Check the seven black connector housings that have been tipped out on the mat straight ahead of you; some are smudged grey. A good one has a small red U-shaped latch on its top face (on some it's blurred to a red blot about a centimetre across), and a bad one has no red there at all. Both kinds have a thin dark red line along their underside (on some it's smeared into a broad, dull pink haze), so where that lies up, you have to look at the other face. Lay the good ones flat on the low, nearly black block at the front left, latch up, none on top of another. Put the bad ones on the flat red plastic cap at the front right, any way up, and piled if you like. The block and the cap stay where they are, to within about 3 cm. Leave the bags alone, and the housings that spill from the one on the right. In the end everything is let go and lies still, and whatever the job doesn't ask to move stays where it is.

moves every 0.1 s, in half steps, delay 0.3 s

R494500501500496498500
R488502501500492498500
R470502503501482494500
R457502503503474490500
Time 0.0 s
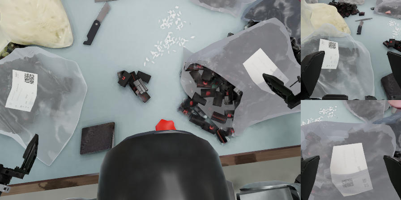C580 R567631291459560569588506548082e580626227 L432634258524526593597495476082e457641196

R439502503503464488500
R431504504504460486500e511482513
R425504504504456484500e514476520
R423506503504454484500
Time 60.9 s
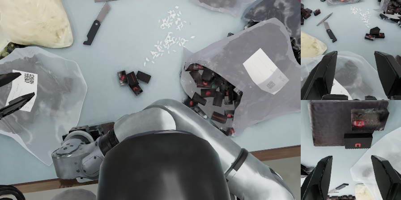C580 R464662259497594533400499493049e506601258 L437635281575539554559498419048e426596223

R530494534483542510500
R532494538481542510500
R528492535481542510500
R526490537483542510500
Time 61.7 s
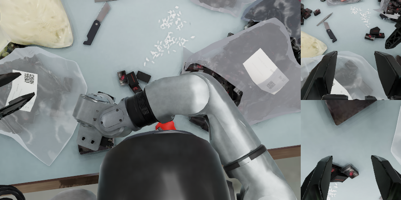C580 R475661272501599513411495544049e518601269 L437635281575539554559498419048e426596223

R525488543485544510500
R525488543485544512500
R526488541485544512500
R523488543485544512500
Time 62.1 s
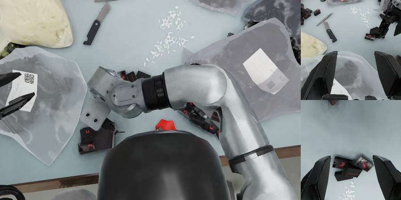C580 R481661279499600503425497566053e524602272 L437635281575539554559498419048e426596223

R522486541485540510500
R513488530489528507500
R509490525491522507500
R508494521493522507500
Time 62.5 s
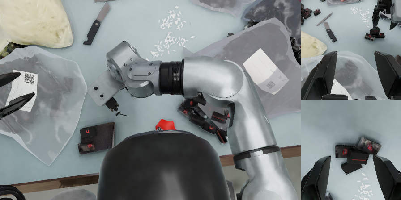C580 R486660286494600495443500582053e529603273 L437635281575539554559498419048e426596223

R509496523493522507500
R504500519495516506500
R500502516497512506500
R499504512498508504500
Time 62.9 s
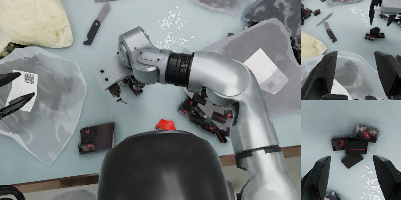C580 R488660290490599490456505590053e532604274 L437635281575539554559498419048e426596223

R495502507500506504500
R493502505
R492504503
R492502503
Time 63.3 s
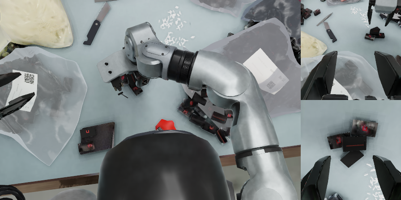C580 R490663292488599488464507593053e532606273 L437635281575539554559498419048e426596223

R494498503
R494494503
R494492503
R493492505
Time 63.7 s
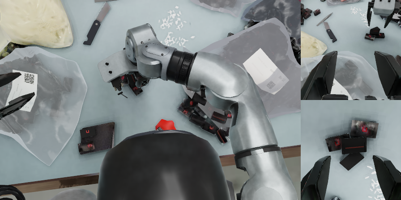C580 R490664292488598487465508593053e532607273 L437635281575539554559498419048e426596223

R494492503
R494492503
R496494504
R498496502
hold
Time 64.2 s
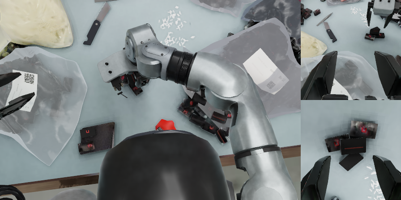C580 R489664292487598488465507593053e532607273 L437635281575539554559498419048e426596223

hold
R494500501502502500500
R488500501502504502500
R474502501506510503500
R466506502508514503500
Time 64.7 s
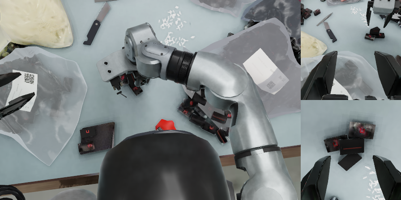C580 R489663292487598488465506593053e531607273 L437635281575539554559498419048e426596223

R466512502508514503500
R471516505506514503500
R483522506504510500500
R494528503
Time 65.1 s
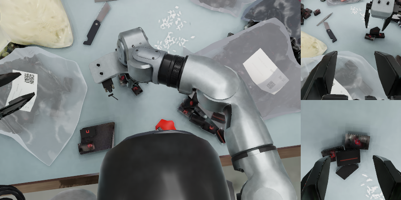C580 R484664292484598492468503595053e528607272 L437635281575539554559498419048e426596223

R500530502
R500530502
R500528500
R502528500
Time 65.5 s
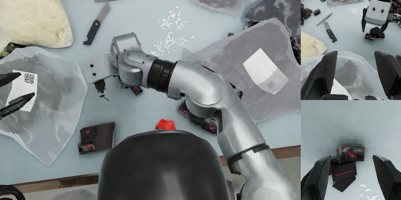C580 R480668292483598495474500597053e523610270 L437635281575539554559498419048e426596223

R504522500
R504518500
R504512500
R504510498
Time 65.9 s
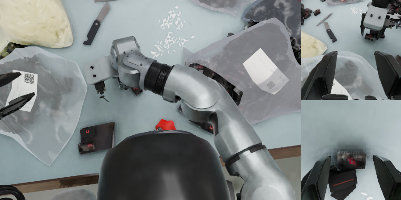C580 R479671292482598495474500597053e522611268 L437635281575539554559498419048e426596223

R506508499
R506506499
R506506499500498496472
R506506499500498496472
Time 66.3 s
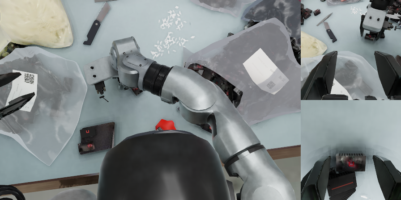C580 R479672293482598495474500597053e521612268 L437635281575539554559498419048e426596223

R504506498500498498482
R502504498500500498489
R502504498500500498489
R504504498500500498489
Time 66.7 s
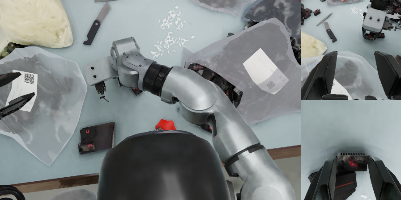C580 R479672293483598496473500596037e521612268 L437635281575539554559498419048e426596223

R504500498
R502498498
R502486498
R500476498
R498460496498496502490
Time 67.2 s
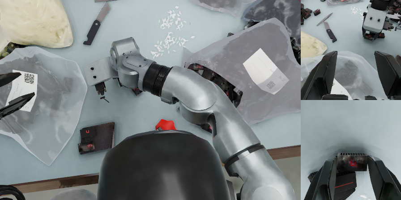C580 R479672293484599496473499596037e521611268 L437635281575539554559498419048e426596223

R495452489498494502490
R490456479498484504490
R487464468496476504490
R486476460494464503490
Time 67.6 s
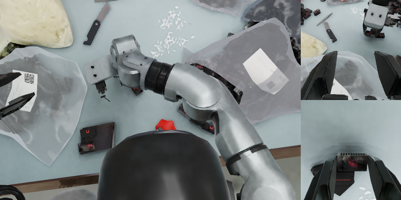C580 R480667293485599497472499596037e523609270 L437635281575539554559498419048e426596223

R485486454496458504490
R486492450496454504490
R486494450496454504490
R485496452496454504490
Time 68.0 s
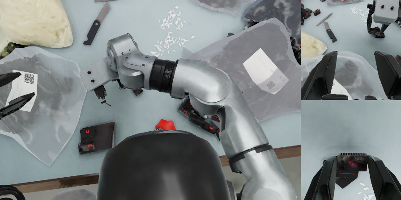C580 R479663287485598491456501590037e525607271 L437635281575539554559498419048e426596223

R485496454496454504490
R487494454496452504490
R487494452496452504490
R486492450496452504490
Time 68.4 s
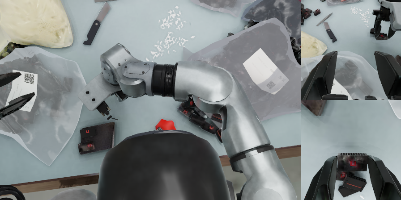C580 R477663278487598484433503575037e526607272 L437635281575539554559498419048e426596223

R484494450496452504490
R485494452496452504490
R485494452496454504490
R487494454496454504490
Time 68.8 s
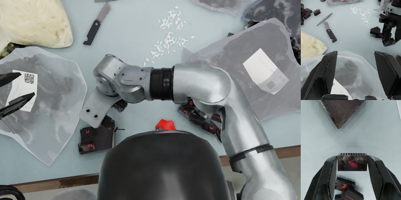C580 R476663270491597479416504553037e525607271 L437635281575539554559498419048e426596223

R487494454496454504490
R487494454496454504490
R487494454496456504490
R491494471496472504490e481484494
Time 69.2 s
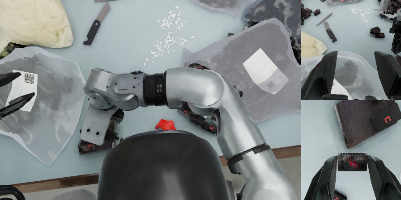C580 R475663263496597475405504531037e522607270 L437635281575539554559498419048e426596223

R493494475496474502490e483482494
R493496473494476501490
R491498469494476503490
R492496479496484504490
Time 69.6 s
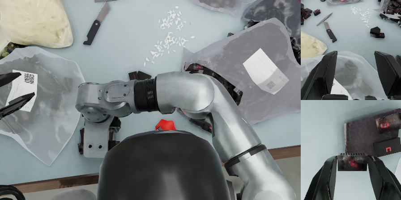C580 R474663257501597474400503507037e519606268 L437635281575539554559498419048e426596223

R494494483496486502490
R494494485496488502490
R494494485496486502490
R494494485498486502490e485486492
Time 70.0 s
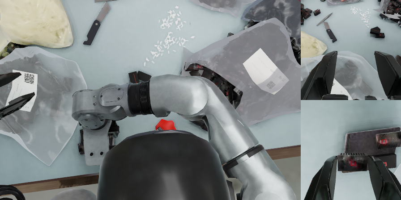C580 R473663252504596472400502493037e516605267 L437635281575539554559498419048e426596223

R493494487498490502490e487482494
R494496485496494502490
R494498483494494501490
R493496489496496504490
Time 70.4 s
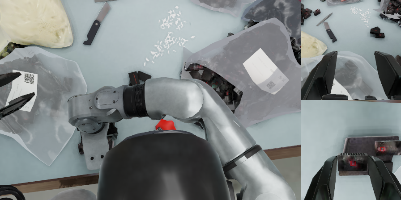C580 R473662251507596473401503484037e514605266 L437635281575539554559498419048e426596223

R495494493
R496494498
R496496496
R496496498
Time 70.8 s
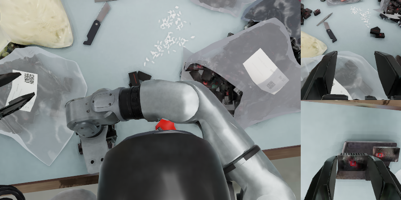C580 R473663249507596472402502482037e513603265 L437635281575539554559498419048e426596223

R496496498
R496496498
R496496498
R496496498
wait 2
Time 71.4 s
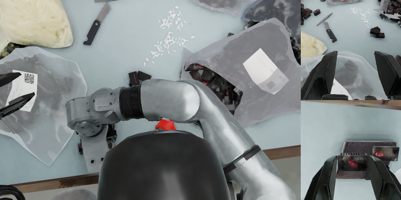C580 R472663249507596472402502482037e513603266 L437635281575539554559498419048e426596223

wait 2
R502502498
R502506498
R502512496
R505518494
R507524495504500498490
